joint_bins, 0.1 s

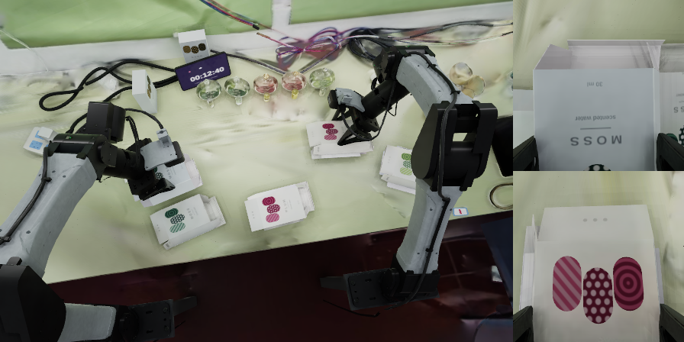R joints -7 134 107 -80 -35 -94, 396 -263 47, -17 61 -78, 96 -7 -26, 77. L joints -11 96 70 -54 23 61, 319 184 103, 9 -41 -91, -96 -27 3, 73. Camera 62 3 809, 31 -4 -95, -14 -99 0

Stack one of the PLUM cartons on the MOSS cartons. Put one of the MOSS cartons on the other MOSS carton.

128 128 128 128 128 128 194 125 121 119 131 128 125 187
